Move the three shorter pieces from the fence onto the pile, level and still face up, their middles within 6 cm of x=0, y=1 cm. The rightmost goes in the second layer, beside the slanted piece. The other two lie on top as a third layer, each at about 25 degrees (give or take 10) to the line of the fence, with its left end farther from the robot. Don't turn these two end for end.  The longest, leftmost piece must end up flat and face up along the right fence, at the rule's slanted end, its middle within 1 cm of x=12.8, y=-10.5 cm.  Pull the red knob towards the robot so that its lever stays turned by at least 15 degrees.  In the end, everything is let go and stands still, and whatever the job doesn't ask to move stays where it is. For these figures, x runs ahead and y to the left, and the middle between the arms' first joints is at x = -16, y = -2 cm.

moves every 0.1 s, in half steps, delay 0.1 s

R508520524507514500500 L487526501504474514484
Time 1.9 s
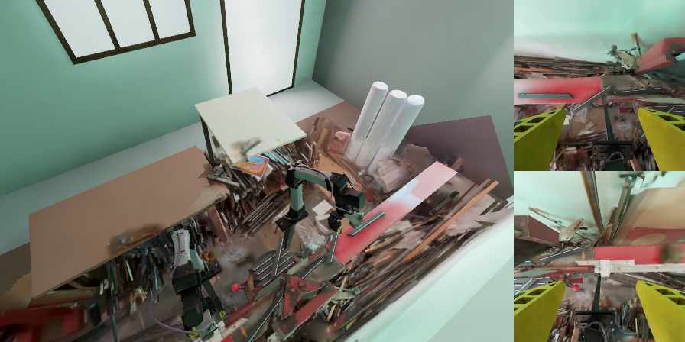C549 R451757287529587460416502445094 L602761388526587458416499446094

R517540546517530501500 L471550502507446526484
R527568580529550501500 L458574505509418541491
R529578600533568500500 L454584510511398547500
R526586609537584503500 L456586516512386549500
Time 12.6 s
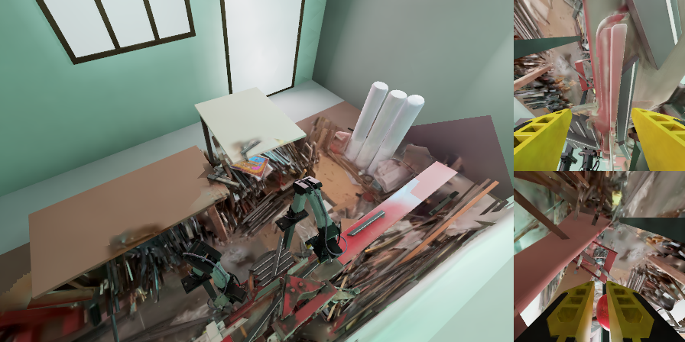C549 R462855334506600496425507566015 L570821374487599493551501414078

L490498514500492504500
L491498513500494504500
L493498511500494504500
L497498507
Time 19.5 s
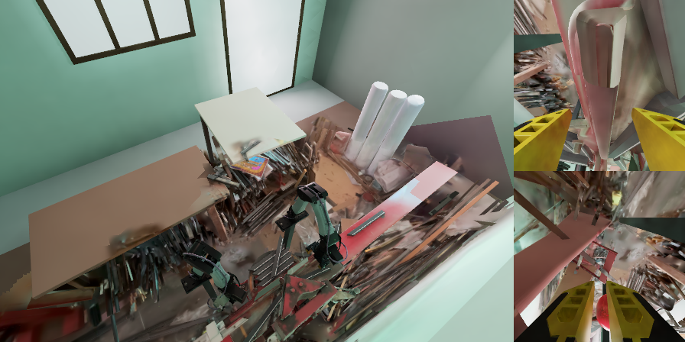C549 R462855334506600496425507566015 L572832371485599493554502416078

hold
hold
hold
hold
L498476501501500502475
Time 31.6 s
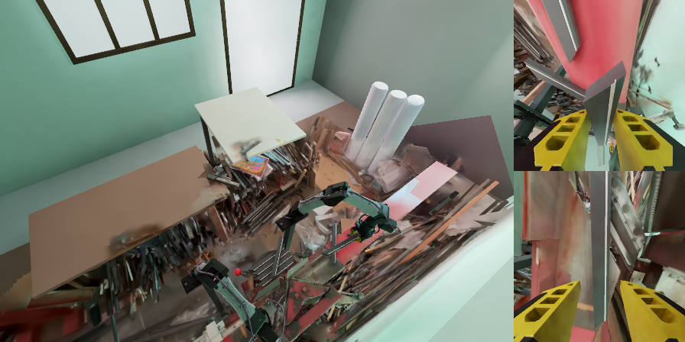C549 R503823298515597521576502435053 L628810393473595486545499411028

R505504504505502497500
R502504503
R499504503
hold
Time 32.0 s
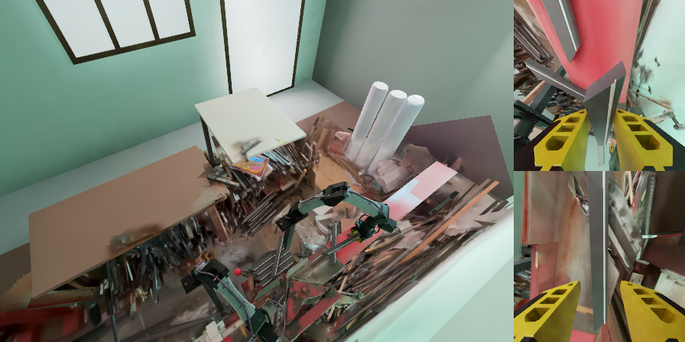C549 R504823298517596523576502434053 L628810393473595486545499411028

hold
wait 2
R498510497
R497522495
R497532495
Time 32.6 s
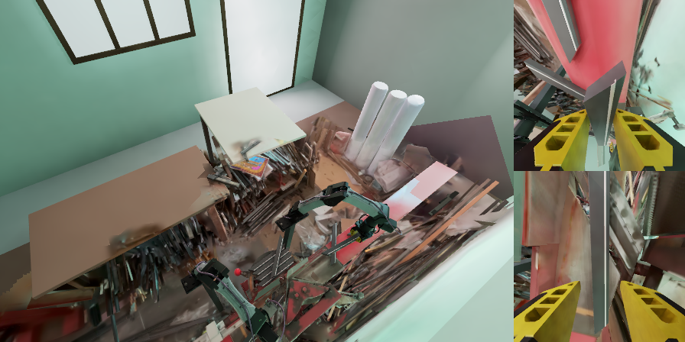C549 R503824299517596523576503435053 L628810393473595486545499411028

R495536492
R497534488
R498532485
R500520488
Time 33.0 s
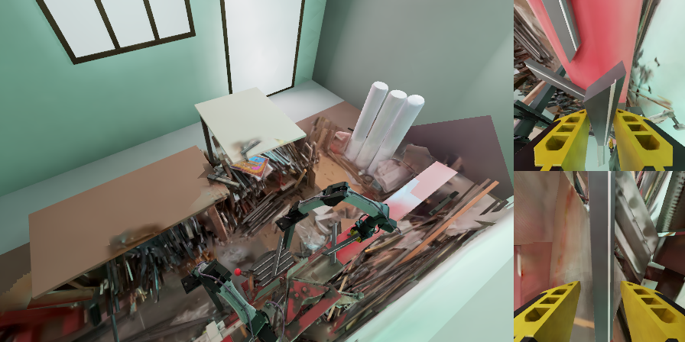C549 R502830299516596524575504434053 L628810393473595486545499411028

R501510490
R502500492
R501498494
R500498496
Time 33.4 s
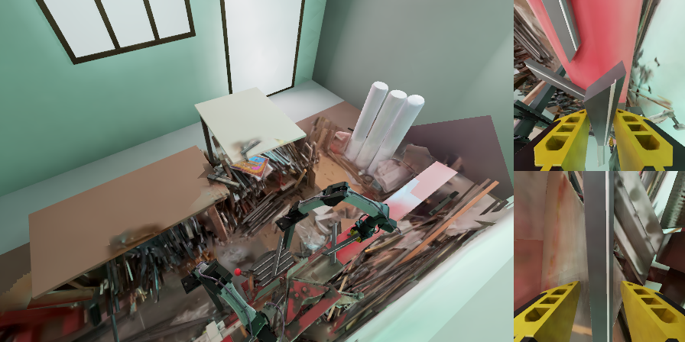C549 R503832298517596524575504434053 L628810393473595486545499411028

R500498496
R498498497
hold
hold
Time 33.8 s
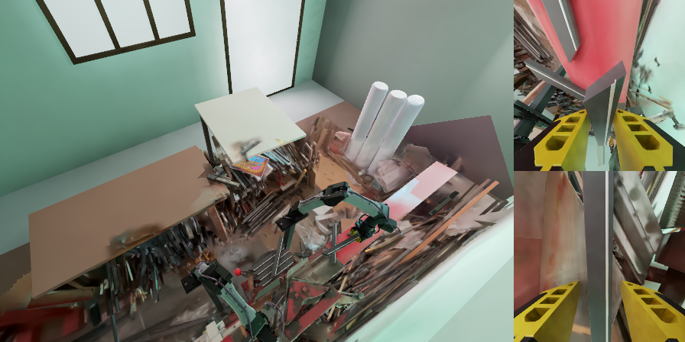C549 R503832298517596524575503434053 L628810393473595486545499411028

hold
hold
R500498500500500500460
R500498500500500500460
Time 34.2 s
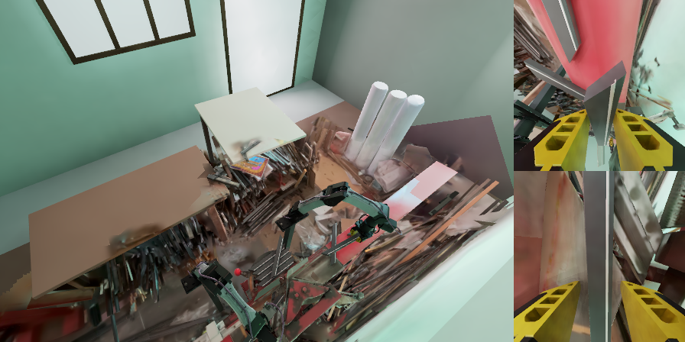C549 R502832298517596524576503435043 L628810393473595486545499411028

R500498500500500500466
R500498500500500500474
R500498500500500500474
R500498500500500500474
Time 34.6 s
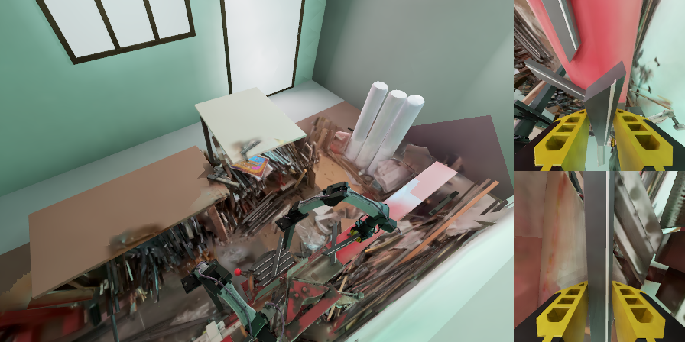C549 R502832298517596524576503435027 L628810393473595486545499411028

R495476496
R493454493
R479428504500516500490
R469406515499530498490
R438386506496532498490
R410380495499528498490
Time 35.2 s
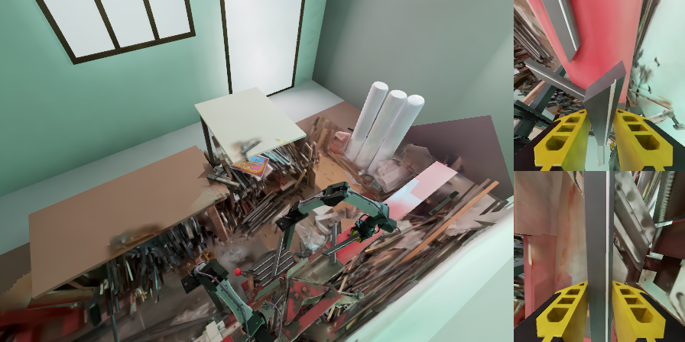C549 R499825298518596522572503430027 L628810393473595486545499411028

R400382487501520502490
R404384494505512504490
R442374524505496504490
R474358545501484502490
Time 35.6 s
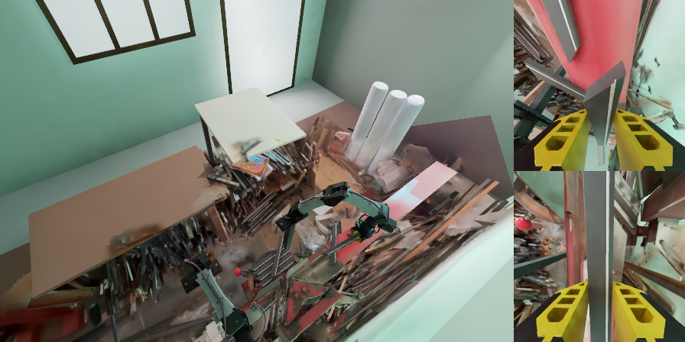C549 R484807294522596519561502421027 L628810393473595486545499411028

R501376589501472502490
R512404625502462503490
R521446662505454504490
R527470672503452505490
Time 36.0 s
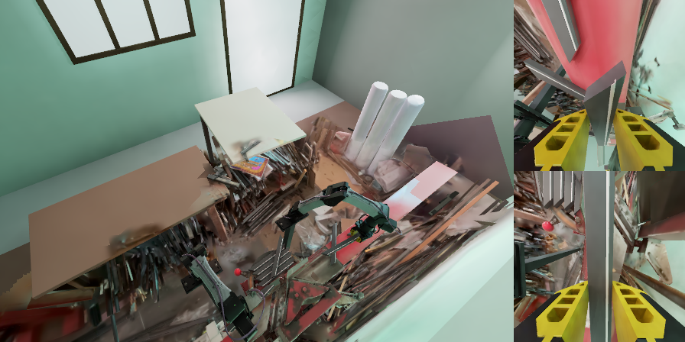C549 R486791305520596521572500431027 L628810393473595486545499411028

R534494670502456503490
R540506661502462503490
R551522645501472502490
R563532630499480498490
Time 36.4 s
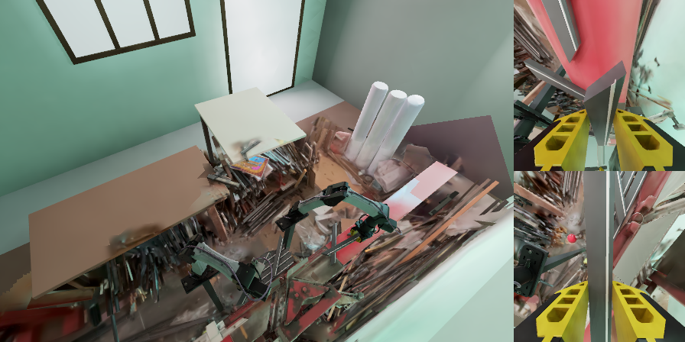C549 R493790335509596528590504456027 L628810393473595486545499411028

R574544621498486497490
R582556619500490496490
R584568610498492497490
R581570603500494496490
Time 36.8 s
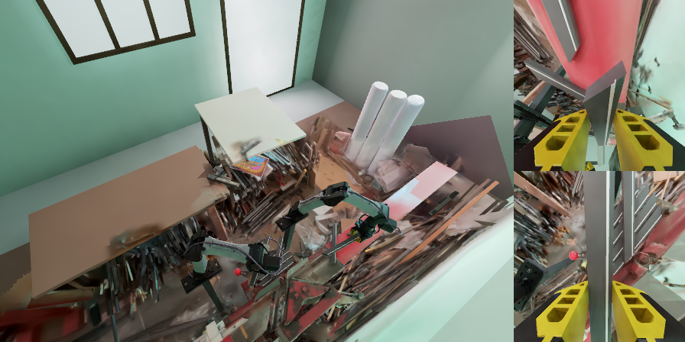C549 R502797357504596529595505470027 L628810393473595486545499411028

R568566571499498494490
R553564543497504492490
R537540517497506492490
R525520506497506492490
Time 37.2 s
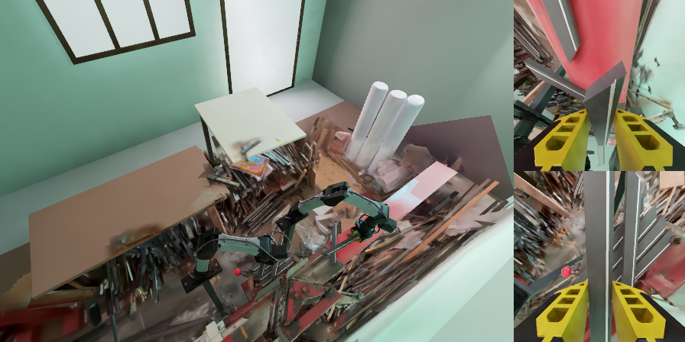C549 R510809368502596529596506474027 L628810393473595486545499411028

R519504504497504492490
R513502506497504495490
R508502505
R508502505
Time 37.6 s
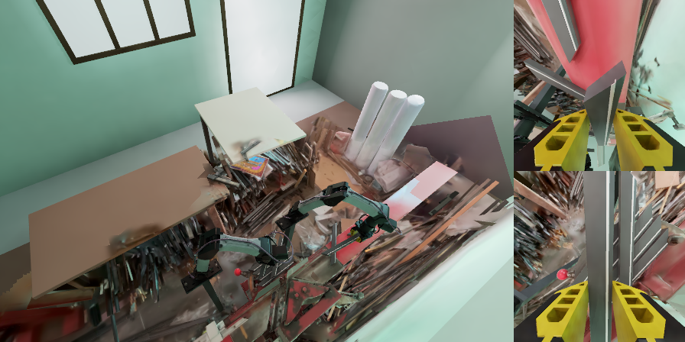C549 R512810368505596529596504472027 L628810393473595486545499411028

R507502503
R503500501
hold
hold
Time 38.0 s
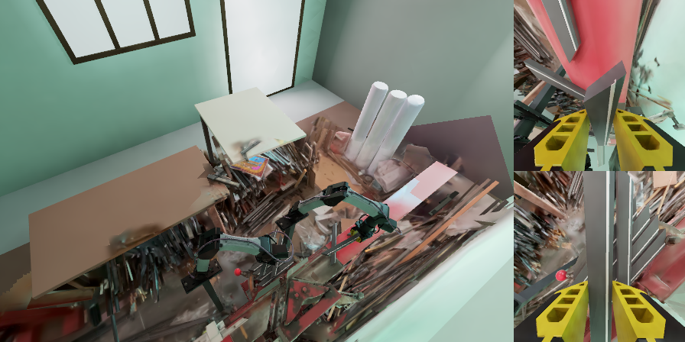C549 R512810369506596528596502471027 L628810393473595486545499411028

hold
hold
R501524502496498482490
R499546503490498466490
R502558503484498449490
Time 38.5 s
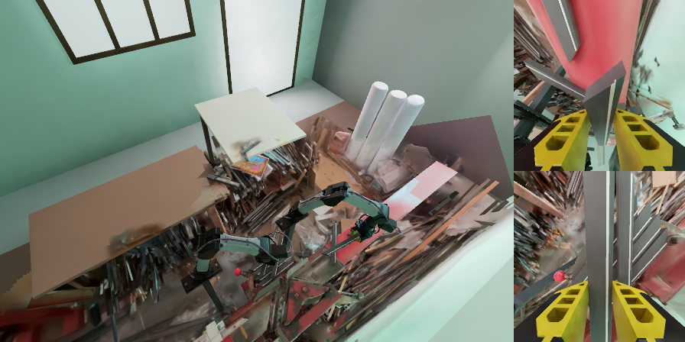C549 R511814369507596527596501472027 L628810393473595486545499411028

R527542502482498431490
R554520499486500433490
R569506497491502440490
R578494496496502455490
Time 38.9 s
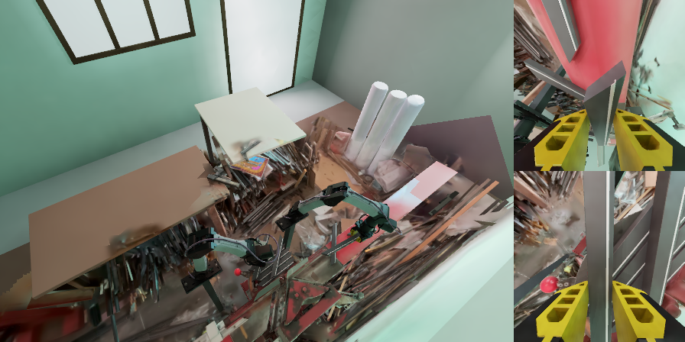C549 R504826369523596519595482475027 L628810393473595486545499411028

R566494496498502466490
R550490497500502477490
R531496497499500487490
R518496496499500491490
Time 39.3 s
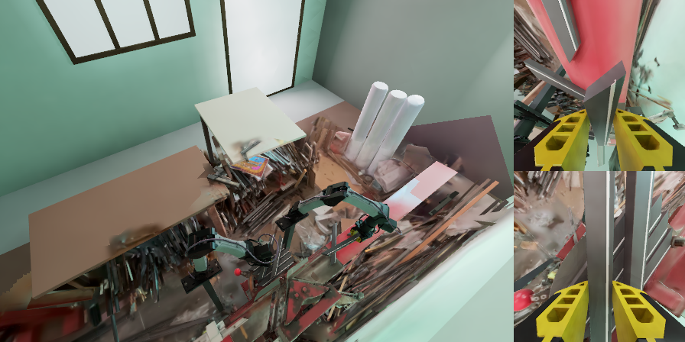C549 R511826369536592518592469475027 L628810393473595486545499411028

R514496496499500494490
R512496497
R511496495
R510498496
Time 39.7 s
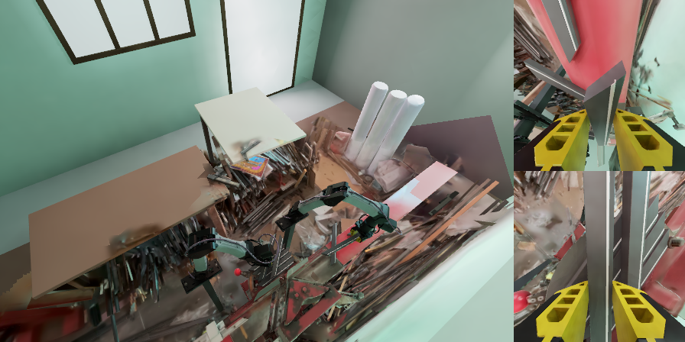C549 R512826369537591517591467475027 L628810393473595486545499411028

R508498497
R505500497
hold
hold
